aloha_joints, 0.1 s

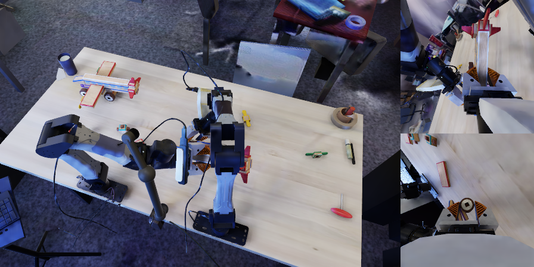R joints 19 110 86 -73 -34 -26, 276 -44 97, -28 48 -83, 60 -59 -54, 51. L joints -69 79 35 22 -13 40, 189 -134 162, 53 -76 -37, -72 -18 -67, 31. Camera -246 -248 1037, 51 17 -85, 32 -95 0
[-1.204, 1.380, 0.618, 0.378, -0.232, 0.701, 0.33, 0.339, 1.912, 1.501, -1.272, -0.588, -0.455, 0.53]

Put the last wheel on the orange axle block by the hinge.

[-1.189, 1.365, 0.634, 0.424, -0.285, 0.756, 0.00, 0.360, 1.953, 1.525, -1.410, -0.521, -0.462, 0.10]
